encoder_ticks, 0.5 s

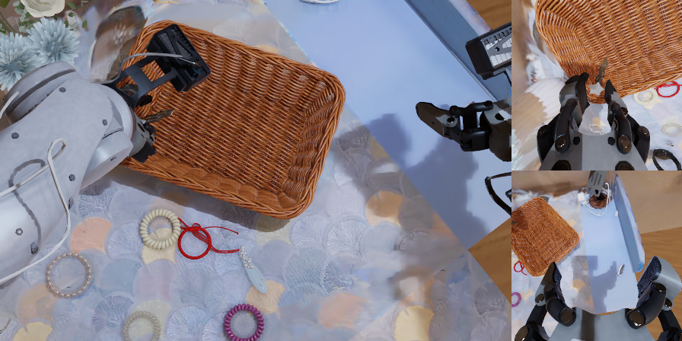R joints -88 -80 92 -127 -78 -3 63, 463 -240 209, 82 12 -55, 14 -99 0, 121. L joints 2 -68 16 -61 25 -20 -39, 574 115 98, 33 -21 -92, -91 -34 -25, 24. Camera 234 76 916, 28 -9 -96, -31 -95 0
1045,1138,3098,603,1165,2016,2770,121,2070,1272,2235,1350,2332,1821,1603,24

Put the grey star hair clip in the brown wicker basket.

1045,1138,3098,603,1165,2016,2770,121,2154,1135,2224,1493,2352,1978,1649,2
